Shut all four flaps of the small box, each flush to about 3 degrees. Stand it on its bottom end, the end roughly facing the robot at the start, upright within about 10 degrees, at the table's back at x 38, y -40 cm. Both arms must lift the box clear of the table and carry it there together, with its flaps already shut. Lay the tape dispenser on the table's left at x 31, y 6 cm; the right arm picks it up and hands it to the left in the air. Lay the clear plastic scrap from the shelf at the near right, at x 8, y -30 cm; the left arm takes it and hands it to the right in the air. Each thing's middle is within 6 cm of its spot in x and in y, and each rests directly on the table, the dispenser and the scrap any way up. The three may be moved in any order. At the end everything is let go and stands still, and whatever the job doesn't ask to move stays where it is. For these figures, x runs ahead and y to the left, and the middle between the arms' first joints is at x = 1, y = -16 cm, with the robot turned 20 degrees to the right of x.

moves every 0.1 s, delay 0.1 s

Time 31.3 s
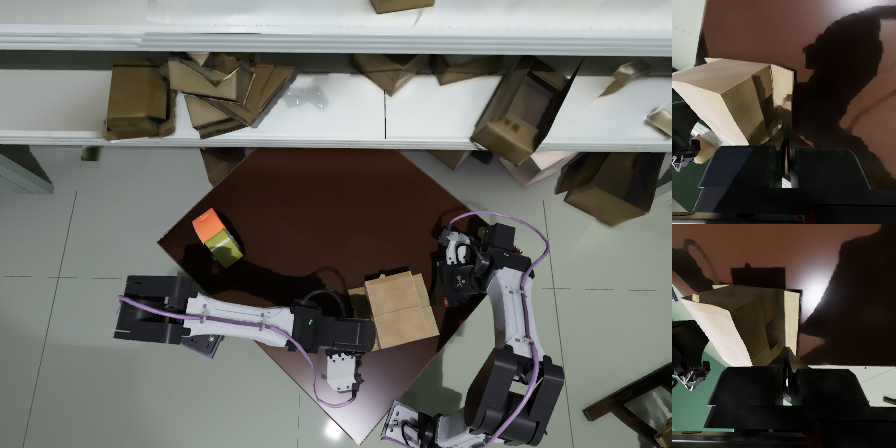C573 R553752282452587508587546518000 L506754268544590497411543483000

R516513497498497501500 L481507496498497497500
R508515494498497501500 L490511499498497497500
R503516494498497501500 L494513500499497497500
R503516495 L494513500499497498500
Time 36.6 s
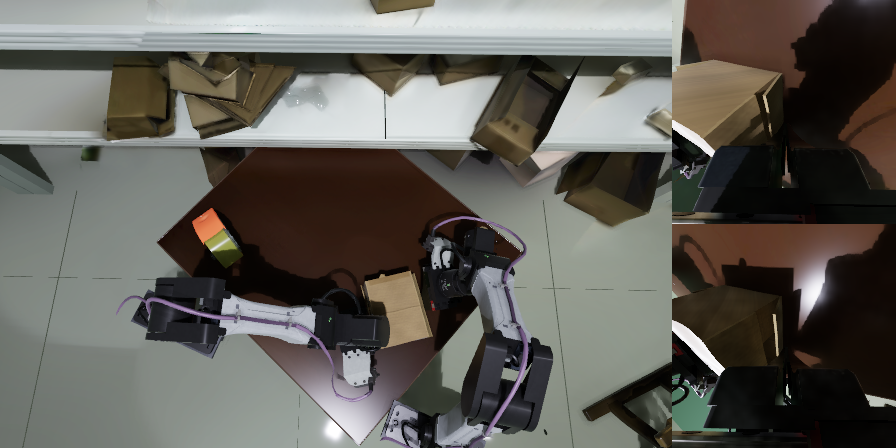C573 R544759281450587503585548524000 L516762271543590500412541475000

R488495515501474498500 L513489496500475496500
R490495507498474498500 L509490498501475497500
R491495501497476499500 L507491501502476497500
R492494498497479499500 L507491503502479497500
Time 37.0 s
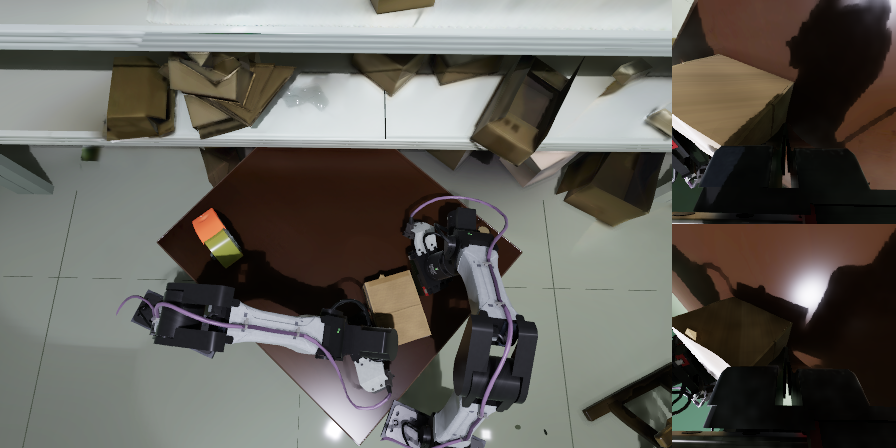C573 R540760289451587494577546545000 L518761269542590509420542456000

R494493494496485499500 L506491504502484497500
R495493494496487499500 L506490504502486497500
R494493495496487499500 L506490504502487498500
R493494496496485499500 L508490502502486498500
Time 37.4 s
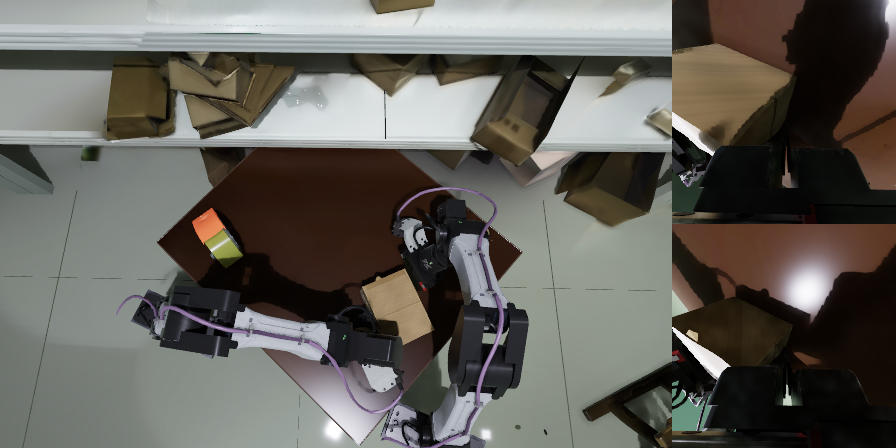C573 R539760290453587488570546555000 L518761269541590515428542445000

R492494497496484498500 L508491502503486498500
R494494495496488498500 L506492502503489498500
R496494492496492499500 L504492503503493498500
R498494490496495499500 L504492503503496498500
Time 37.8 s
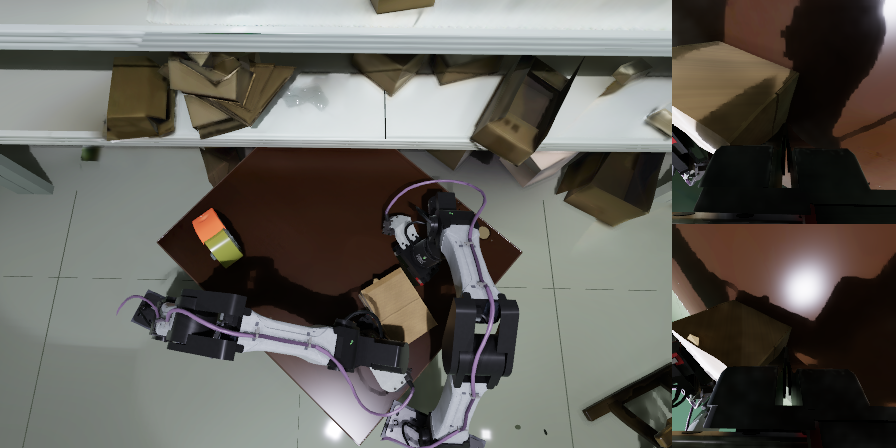C573 R537760292454588484564545562000 L519761269540590520434543438000

R499494491496496499500 L506491503502497498500
R499494491496497499500 L506491503502498498500
R498494491495497499500 L507491502502499498500
R498494493496498499500 L506493502
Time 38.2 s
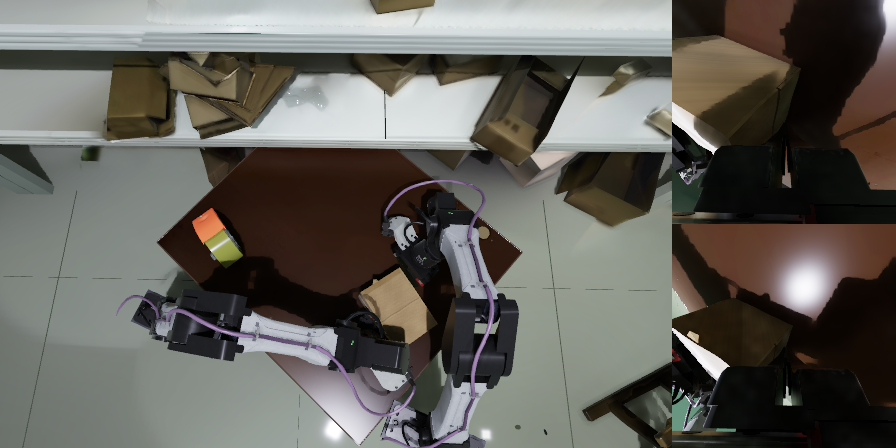C573 R537760291455587482563545563000 L519761269539590521435543437000

R498496494497499499500 L504495502
R498498494 L504496502
R498498495 L504496502
R498498496 L504497502
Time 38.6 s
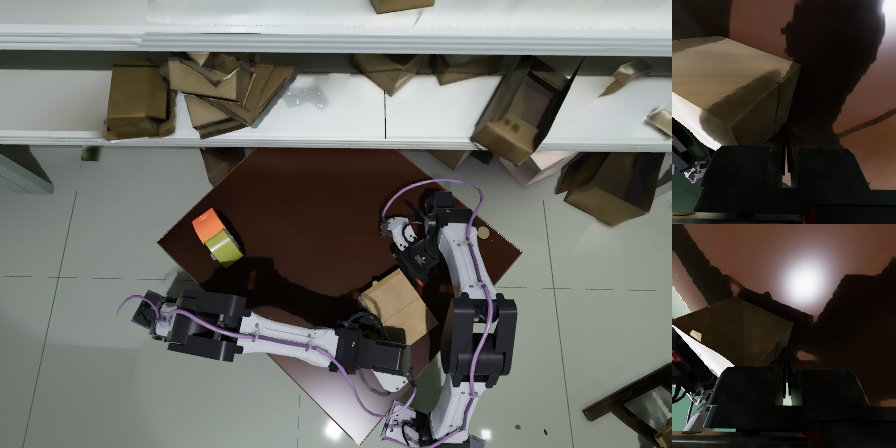C573 R537759290457588480563545563000 L519760269539590522435543437000

R498498497 L504498502
R498499497 L503498503
R498499497 L503498503
R498499497 L503498502
R498499497 L503498502
R498499497 L503498502
R498499498 L503498502
R498499497 L503498502
R498499498 L503498502
R498499498 L503498502
R499499498 L503498502
R501499500 L500498500
R504499501 L498498498
R509499505 L493498495
R515499509 L488498492
R523492515 L475492494495501499514
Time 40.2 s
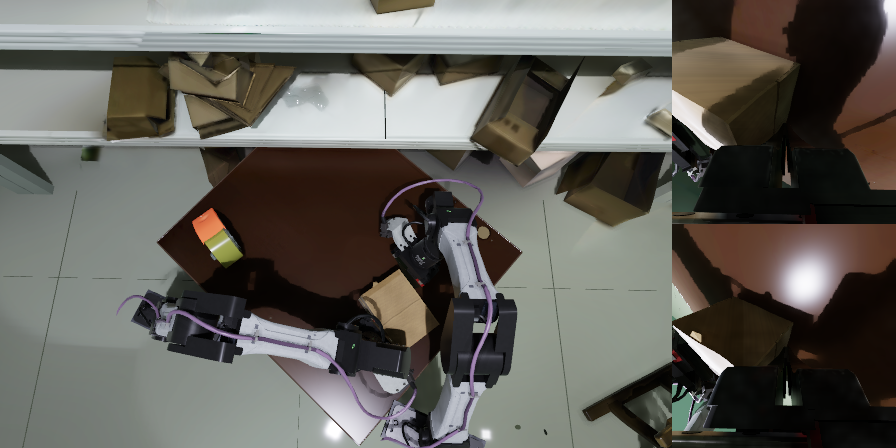C573 R537758290457588478563546563000 L519760269539589524435545438000

R529487521501501501500 L462485494489502500507
R531487524504501501500 L462481493486503500505
R534489517506502502514 L465478498481504500500
R534492507507503503506 L464484503478506502505
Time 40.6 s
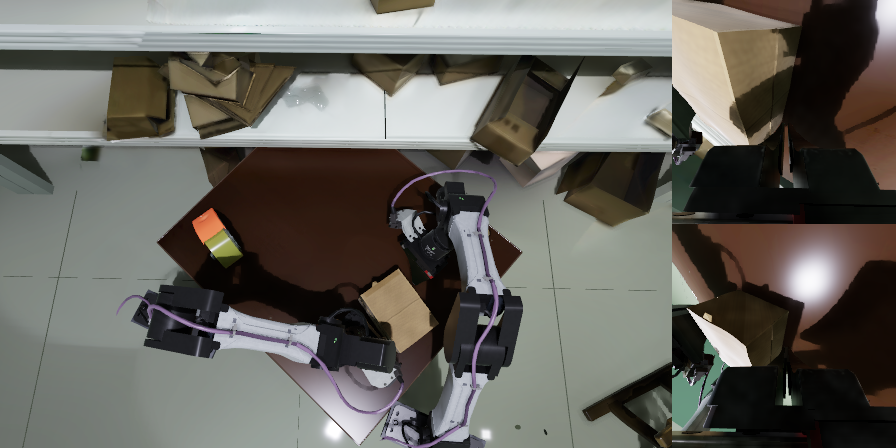C573 R542753293454586477563550560001 L512754272542588523438546437005

R536493503508503504500 L458489507475508505505
R530495507509502503500 L465495497479509506500
R531495498511504504505 L467496493477512507507
R534494489513506505506 L466500493474514508507
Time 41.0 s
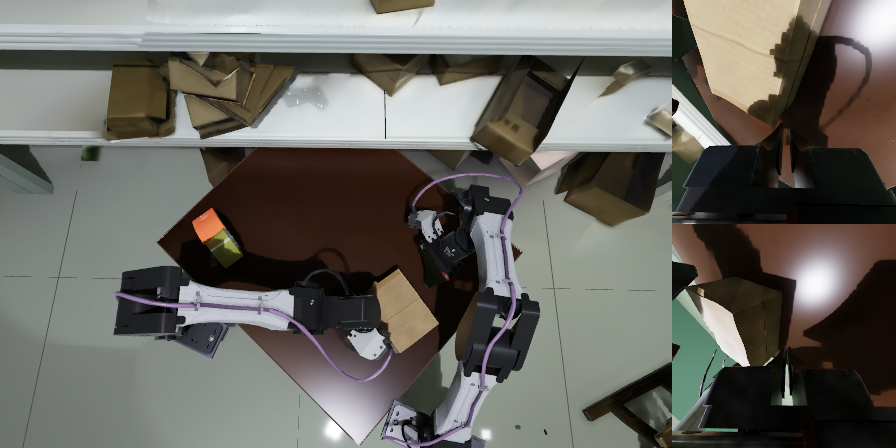C573 R549751290448582478563555555003 L507747282546588512441540430012

R534493489515506505505 L464501492474513508505
R540492494519508504500 L468499495472512507508
R541494495521508505500 L473499489470514506507
R537497496520506504500 L478499484471515505500
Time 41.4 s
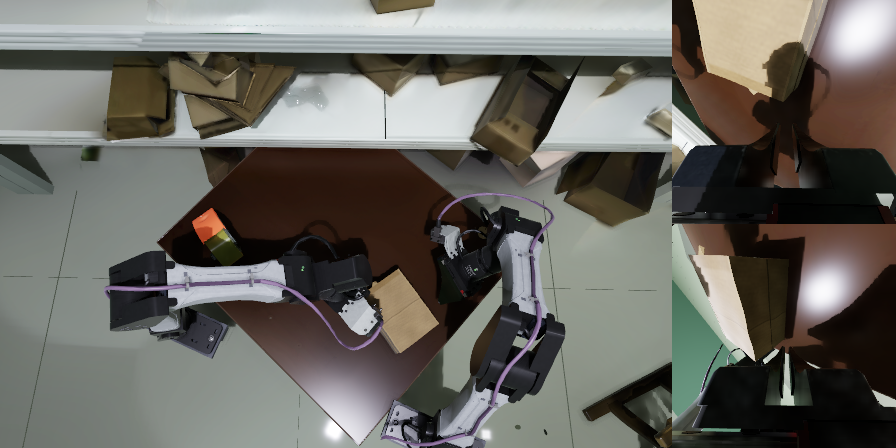C573 R556748281439578484563560549006 L502746290543590499438528427021

R539498494520507503507 L486498486469514504508
R539498490520507503507 L490502484467515505508
R534499492519506502505 L489506480469514506505
R530500488519508502509 L489506482466514506508
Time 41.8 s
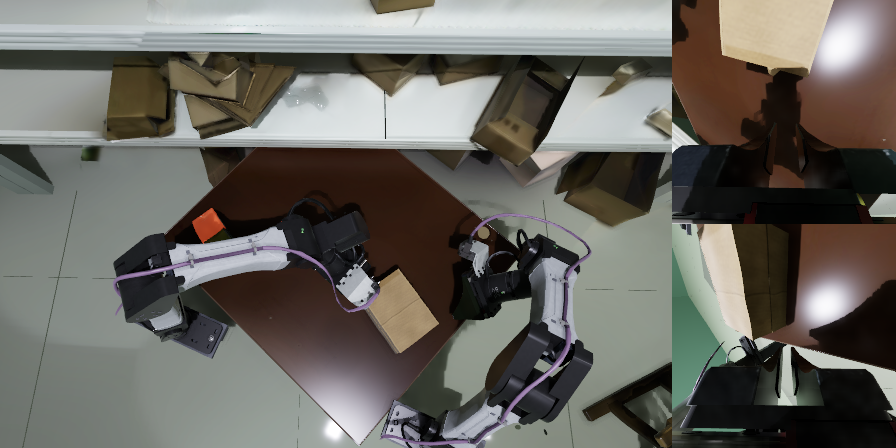C573 R565747272430572499563562546013 L503745300543588480434516427030

R523500482519509504508 L491503481463514505508
R510503476519510505517 L495501486460513504512
R502506477520511504513 L493501486458512504508
R501507489518507500508 L489497473463511504500
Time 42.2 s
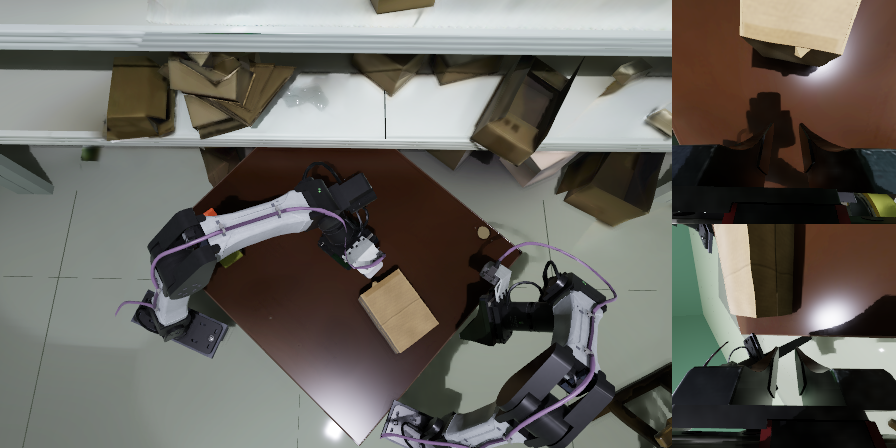C573 R564746261422562513561568541033 L507747310539583461428501431044

R497510495519507498514 L495496464463510503506
R494513496519508497513 L501494460463509504506
R495513494517508497508 L505493462465506503500
R496512502516507495500 L506498454468504504500
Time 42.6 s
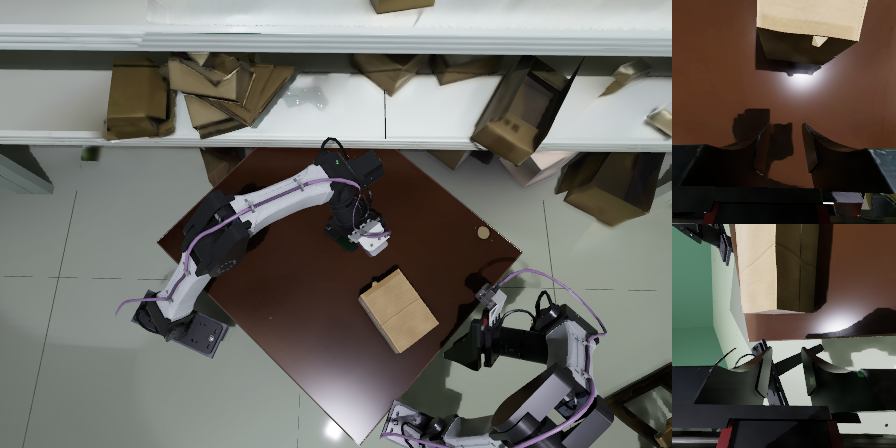C573 R555747253419554522558571540046 L512750313534576445422491438050

R498512510516506493500 L504496449471502505500
R496512510514505493500 L510494449474501504500
R502511512512504493500 L507492453476500504500
R504510514511503493500 L504493452476500505500
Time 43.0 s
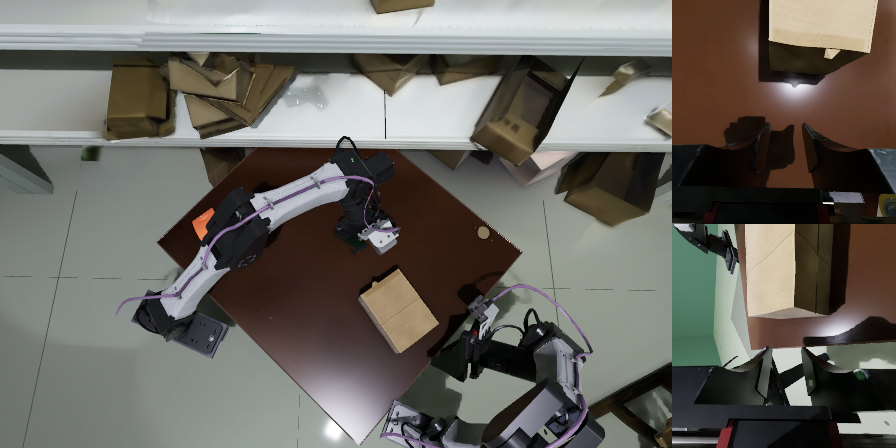C573 R550748252419551529559570541046 L515752310533572439421487441050

R505509515510503493500 L502493454477499506500
R503509514509503493500 L502493457477498506500
R504508514509503492500 L501493457477499507500
R506508514509503492500 L500493458478499507500
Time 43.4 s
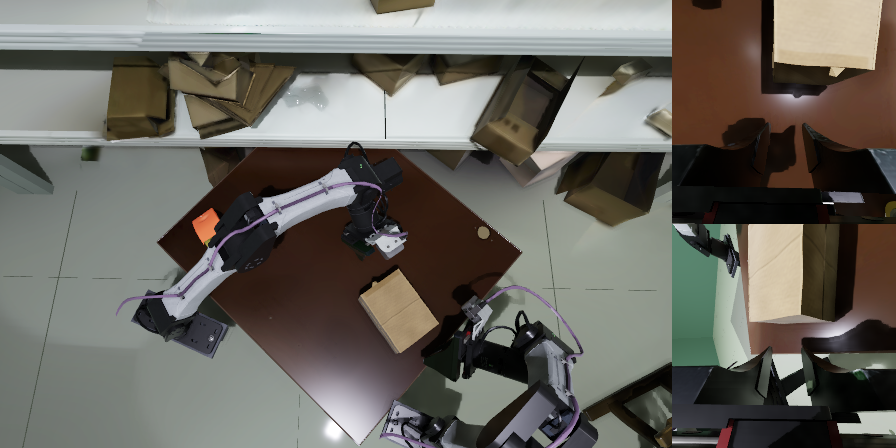C573 R547749252419550531558570542046 L519754307533570437420486442050

R507508514509503493500 L499493458478499507500
R507508514509503493500 L497493458478498507500
R507508514509503493500 L497493458478498507500
R508507513509503493500 L496493460478498507500
